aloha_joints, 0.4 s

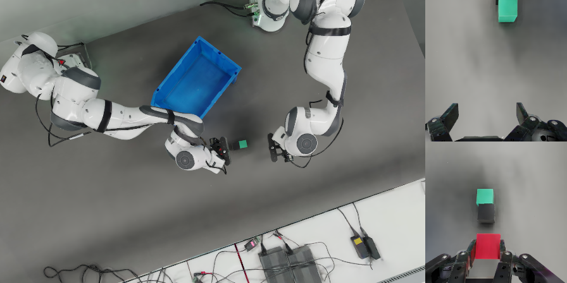R joints 33 53 14 -78 11 147 -51, 559 73 78, 3 43 -90, 99 -11 -2, 35. L joints 0 32 -17 -103 13 132 75, 621 344 103, -1 1 -100, -99 15 1, 85. Camera 563 22 1403, -5 2 -100, 32 95 0
[-0.008, 0.552, -0.296, -1.803, 0.222, 2.303, 1.310, 0.99, 0.568, 0.923, 0.242, -1.365, 0.201, 2.569, -0.897, 0.41]

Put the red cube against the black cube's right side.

[-0.007, 0.552, -0.297, -1.803, 0.222, 2.303, 1.310, 1.00, 0.613, 0.943, 0.214, -1.329, 0.186, 2.576, -0.836, 0.00]
